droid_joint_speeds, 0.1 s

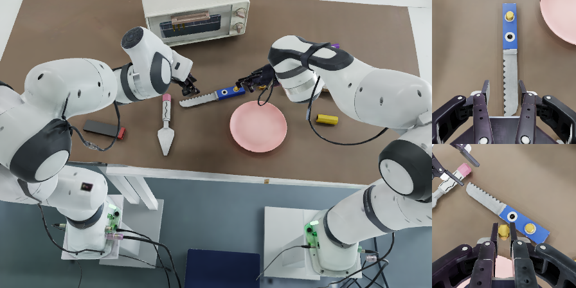R joints 31 -9 2 -145 80 151 -87, 421 -61 109, 16 70 -69, 82 -49 -30, 15. L joints -10 -11 -31 -146 -49 154 75, 414 96 81, 16 -42 -89, -94 -34 -1, 43. Camera -223 -1 1111, 38 1 -92, 7 -100 2

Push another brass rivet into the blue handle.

[0.07, 0.23, 0.08, 0.15, 0.90, 0.15, -1.35, 1.00, 0.00, 0.00, 0.00, 0.00, 0.00, 0.00, 0.00, 0.50]
